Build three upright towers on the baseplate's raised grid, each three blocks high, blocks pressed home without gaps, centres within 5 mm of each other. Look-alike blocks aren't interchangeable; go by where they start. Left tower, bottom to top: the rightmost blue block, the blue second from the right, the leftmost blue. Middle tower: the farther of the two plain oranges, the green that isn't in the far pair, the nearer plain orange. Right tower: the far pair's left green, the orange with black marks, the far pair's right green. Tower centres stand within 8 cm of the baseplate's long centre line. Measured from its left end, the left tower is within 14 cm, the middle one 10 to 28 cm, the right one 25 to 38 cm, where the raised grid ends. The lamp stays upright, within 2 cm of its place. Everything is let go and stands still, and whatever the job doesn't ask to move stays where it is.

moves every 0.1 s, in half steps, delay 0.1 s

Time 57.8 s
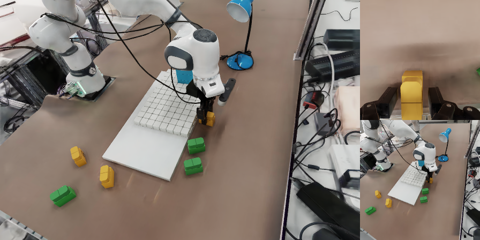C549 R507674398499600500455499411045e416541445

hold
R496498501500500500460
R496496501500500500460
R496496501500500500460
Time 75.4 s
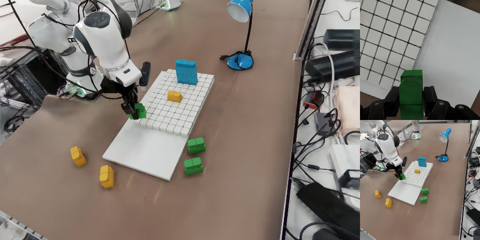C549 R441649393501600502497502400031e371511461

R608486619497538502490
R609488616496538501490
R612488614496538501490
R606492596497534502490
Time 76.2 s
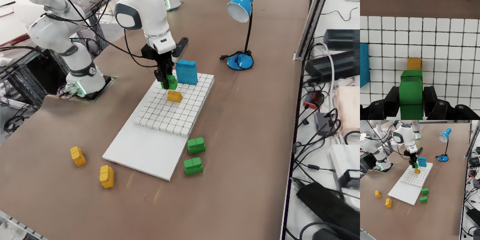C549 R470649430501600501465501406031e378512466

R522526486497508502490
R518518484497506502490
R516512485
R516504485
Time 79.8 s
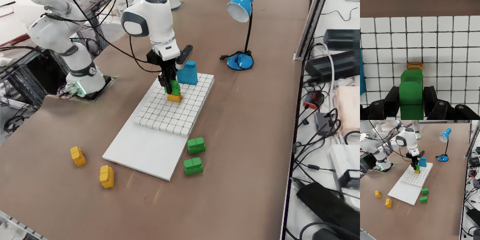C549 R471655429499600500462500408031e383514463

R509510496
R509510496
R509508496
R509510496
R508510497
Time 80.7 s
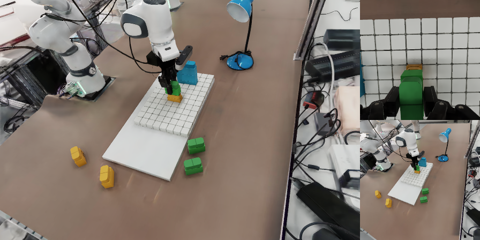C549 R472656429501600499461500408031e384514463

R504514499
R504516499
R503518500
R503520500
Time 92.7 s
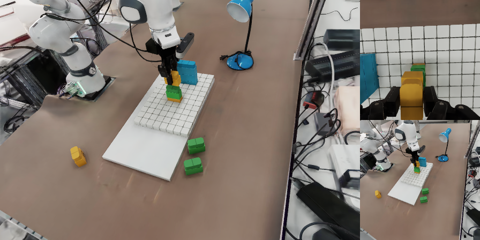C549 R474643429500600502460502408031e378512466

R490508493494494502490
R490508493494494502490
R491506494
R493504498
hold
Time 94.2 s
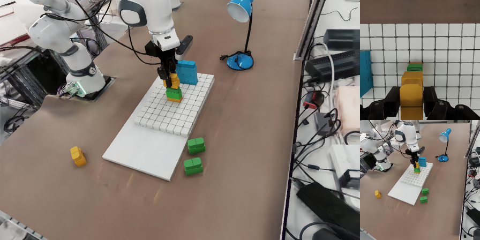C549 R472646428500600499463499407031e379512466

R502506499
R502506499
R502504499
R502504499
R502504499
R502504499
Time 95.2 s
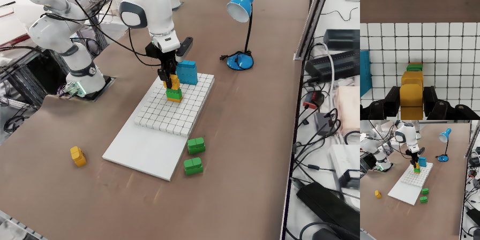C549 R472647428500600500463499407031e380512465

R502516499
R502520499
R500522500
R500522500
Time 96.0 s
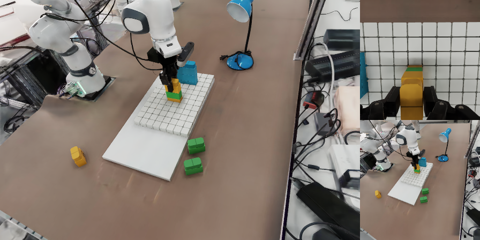C549 R473652428500600500463500407031e383514464

R497522502
R497528502
R497528502
R497528502
R497528502
R497528502
R497528502
R497528502
R497528502
R495528504
R498514501500502503520
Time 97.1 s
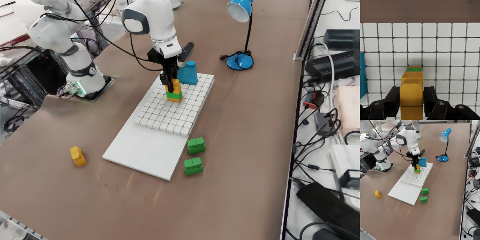C549 R473652428500600499463499407031e383514464

R500498500500502503520
R500490500500502503520
R500482500500502503514
R500450500501502502512
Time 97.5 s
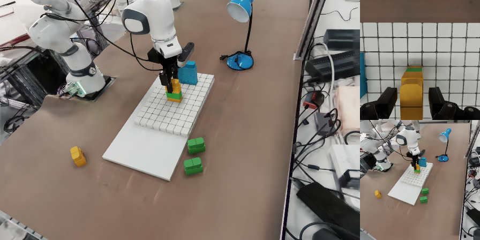C549 R473652428500600499464499407049e383514464

R498420501501504502508
R498388497501502502507
R496366495
R501370477501496502500
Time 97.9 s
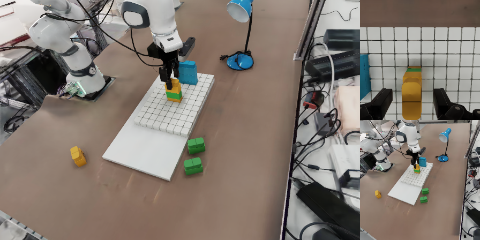C549 R474645427499600499463499407059e380513465

R505384459501490502500
R515422426503480500500
R523456401504472502500
R531490377504466502500
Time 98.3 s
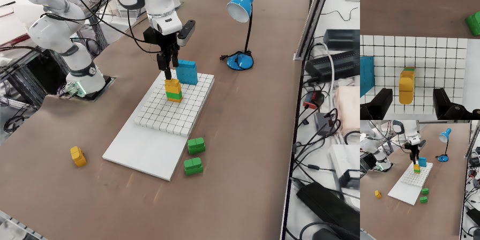C549 R476629420501600497468498405059e375511466

R541514365504464505500
R549548361505464506500
R555572359506464505500
R558598360506464505500
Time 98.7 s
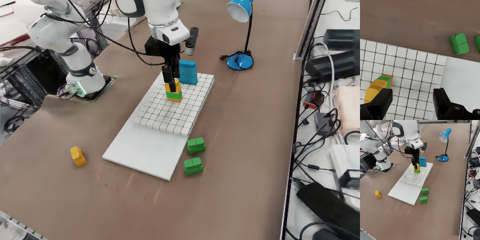C549 R480630400501600496484497401059e384515459

R562612359507464502500
R565618362507464500500
R565618367508466497500
R559604389508472497500
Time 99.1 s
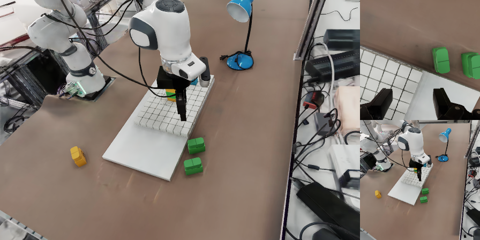C549 R486649377498600496505496400059e400527445

R555590409509476496500
R548560444508484494500
R542532469510490493500
R533508491510494493500
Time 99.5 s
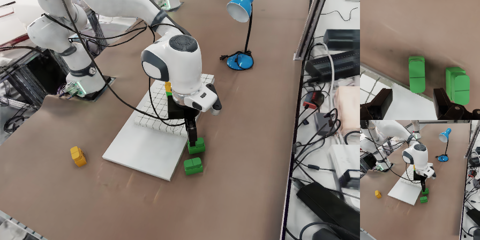C549 R490662365497600496514496401059e408538437

R526494501510496493500
R518488507510498493500
R513490508511498494500
R512492509511498494500
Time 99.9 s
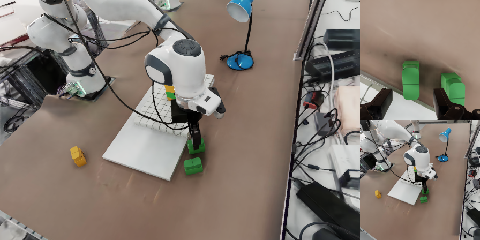C549 R492663363497600495515496401059e410541435

R510492510511498494500
R508494507509500496500
R504496505506500498500
R502498503
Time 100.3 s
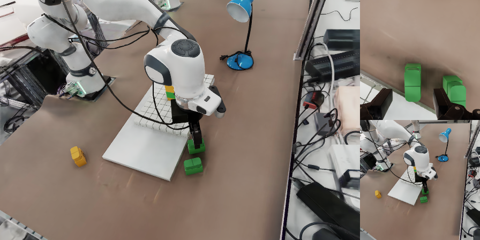C549 R493662364500600499516499401059e409541434

R502502503
R502504503
R501504502
hold
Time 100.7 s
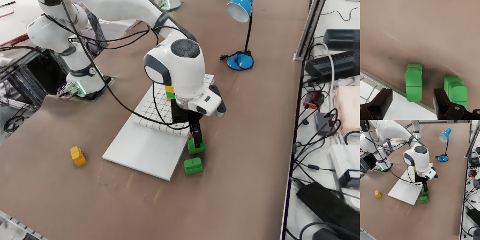C549 R493662365500600500516500401059e409541434

hold
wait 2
R500512500
R500526500
R500546500
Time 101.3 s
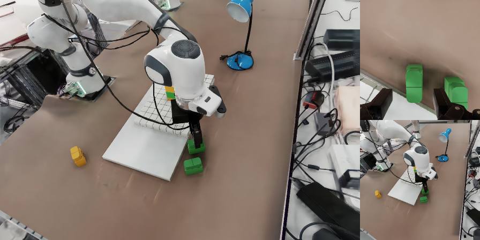C549 R493662365500600500516500401059e409542434

R503560498
R505562496
R506556495
R506538495
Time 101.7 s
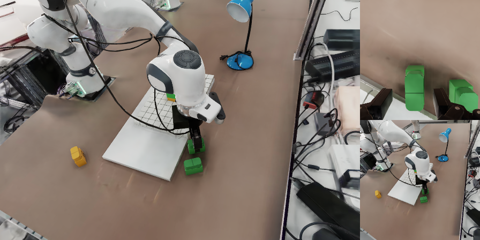C549 R493670365499600501516501401059e411545432

R508520494
R508506494498500497486
R506498495498500497486
R505496496498500497487
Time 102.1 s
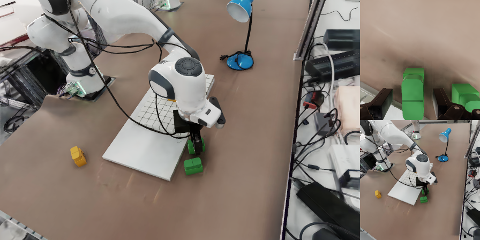C549 R493674365499600501516501401052e412547431

R505498496
R503498498
hold
hold
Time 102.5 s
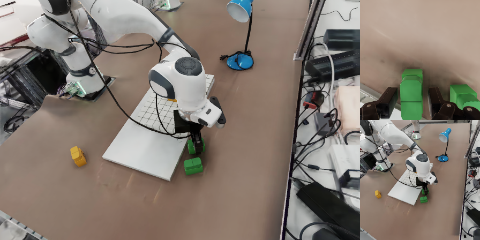C549 R494674364499600500516500401045e412547431

hold
R498502504
R498502504
R496502505
R496500505500500500460
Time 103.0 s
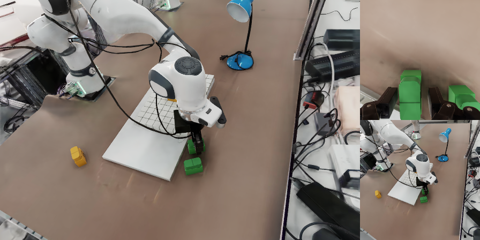C549 R494674364500600500516500401045e412547431

R498498504500500500460
R498498504500500500460
R497496502500500500469
R497486502500500500470
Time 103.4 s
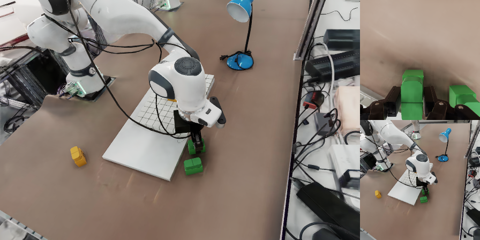C549 R494674364500600500516500401031e412547431

R497476502500500500470
R497436502
R497398502
R485370516501504502490
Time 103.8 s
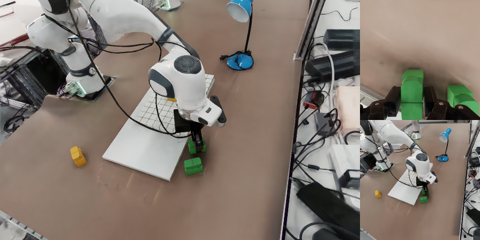C549 R495670364501600499516499401031e411544432

R473356527502508503490
R443388557502522503490
R418424584502534503490
R389464612502548506490
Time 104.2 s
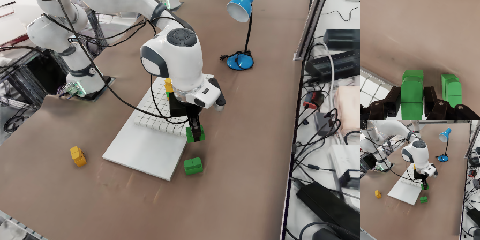C549 R492652367502600500510499400031e405535438

R371484628501554504490
R365492633500558503490
R360494634498560501490
R374510619498554501490
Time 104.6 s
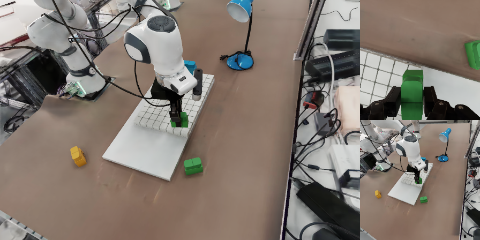C549 R478652383500600501487501401031e396524446

R390528604497548500490
R422532570497534500490
R449532543497524500490
R474520519497514500490
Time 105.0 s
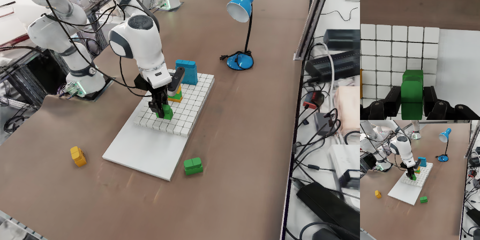C549 R463658398500600501467501406031e387517454

R491510504497510500490
R499502498497508500490
R503500498497506500490
R505500496498506501490
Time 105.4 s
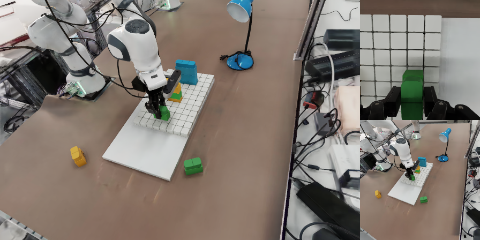C549 R460661399500600501465500406031e386517454

R503498498498506501490
R505498496498506501490
R505498496498506501490
R505498496498506501490
R505498496
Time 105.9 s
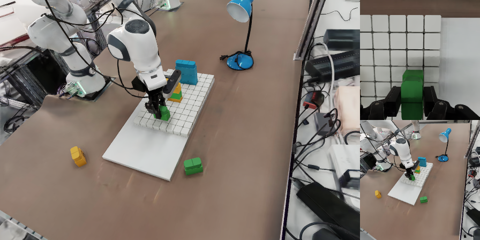C549 R460661400500600500464500407031e386517454

R505498496
R504498495
R502498493
R502498493
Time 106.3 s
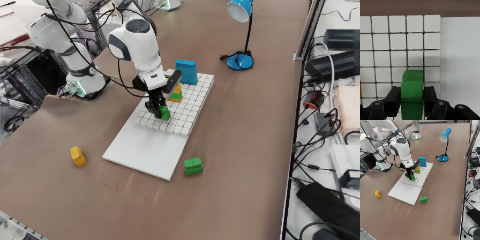C549 R460661400500600500462500408031e387517455

R501498494
hold
hold
hold
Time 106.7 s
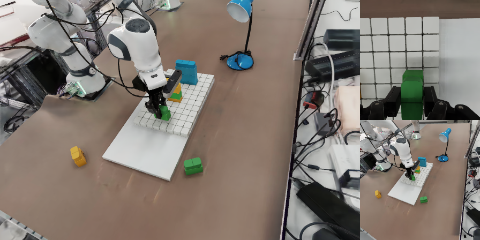C549 R461660399500600500462500408031e387517455

hold
R499510498500496500490
R499518498
R500518500
R502518499
R503516498
R505510496
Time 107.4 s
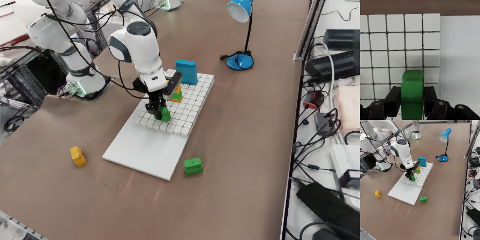C549 R460663399499600500462500408031e388517454

R505504496
R505502496499494498490
R503500498499494498490
hold
hold
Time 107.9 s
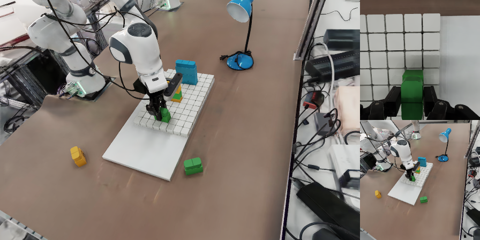C549 R460663399499600500462500407031e389518454

hold
hold
hold
hold
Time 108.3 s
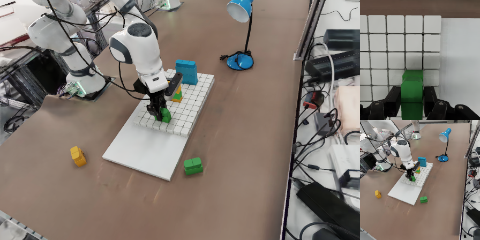C549 R461664399500600500464499407031e389518453

R500506503
R498512501
R498516501
R498520501
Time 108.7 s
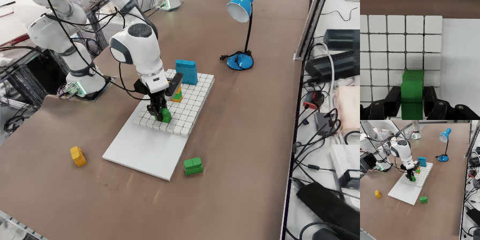C549 R461664399500600500464499407031e389518453

R498522501
R498520501
R498520501
R498518501
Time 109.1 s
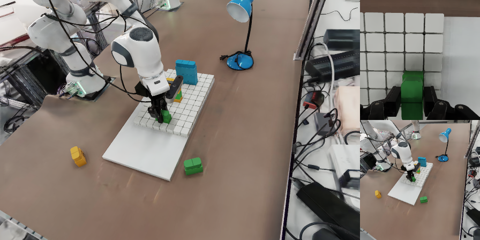C549 R461667399499600499465499406031e391519452

R498518501
R498518501
R498522501
R498528501
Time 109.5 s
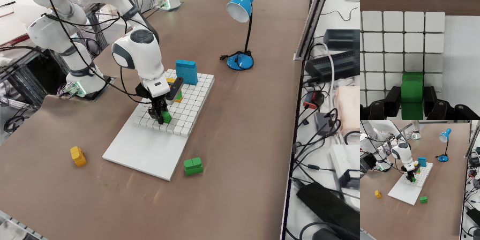C549 R461669399499600499465499406031e392520452

R498528501
R498528501
R498528501
R498528501
R498528501
R498528501
R498528501
R498528501
R500512500502502499520
R500498500502502499520
R500486500502502499520
R500472500502502499514
